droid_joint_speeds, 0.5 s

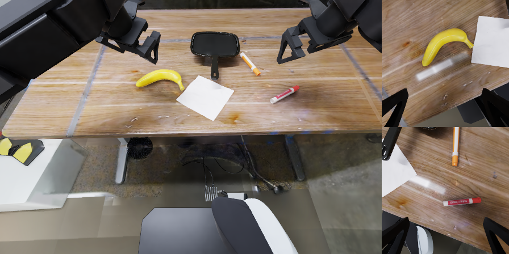R joints -57 47 52 -100 -65 -18 88, 600 -246 178, 28 13 -95, 42 -91 0, 99. L joints 63 -38 -62 102 63 30 -89, 604 166 175, 27 -13 -95, -43 -90 0, 99. Torso joints 40. Base. Camera 218 27 463, 50 0 -87, 0 -100 0

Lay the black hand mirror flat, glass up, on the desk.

[0.00, 0.00, 0.00, 0.00, 0.00, 0.00, 0.00, 0.01, 0.00, 0.00, 0.00, 0.00, 0.00, 0.00, 0.00, 0.01, 0.000, 0.049, 0.006, 0.000]
